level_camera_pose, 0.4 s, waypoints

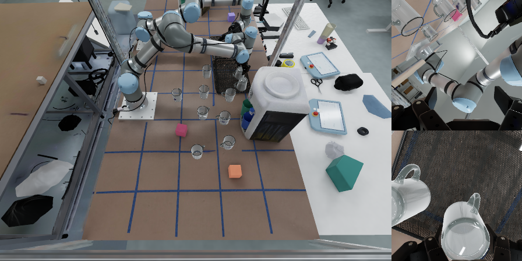R 332 936 1030, 0 100 0, -44 0 90, 65. L 182 744 1143, -64 0 -77, 59 -64 -49, 87. Camera 1004, -2 88 48, 100 2 0
R583734507500600500456500590065 L545686536436500423559436451087

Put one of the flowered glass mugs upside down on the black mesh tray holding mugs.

R583734507499600500456500590082 L545686536436500423559436451088
